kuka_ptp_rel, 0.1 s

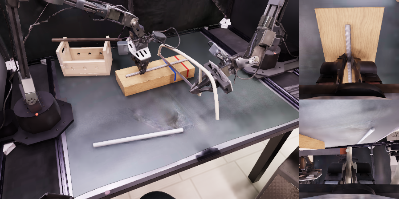R joints 34 10 47 55 -46 -23, -131 -40 99, 9 93 -36, -99 12 9, 1. L joints 13 13 18 -1 50 10, 92 67 63, 0 -14 -99, 100 2 0, 9. Camera -619 305 596, 68 -26 -68, -36 -93 -1

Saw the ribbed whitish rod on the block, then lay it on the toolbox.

R: PTP_REL {A1 -0.90, A2 -0.20, A3 0.90, A4 -1.52, A5 0.29, A6 0.40}
R: GRIP(0.0)
L: PTP_REL {A1 -0.04, A2 0.08, A3 -0.11, A4 0.01, A5 0.03, A6 -0.05}
L: GRIP(0.0)
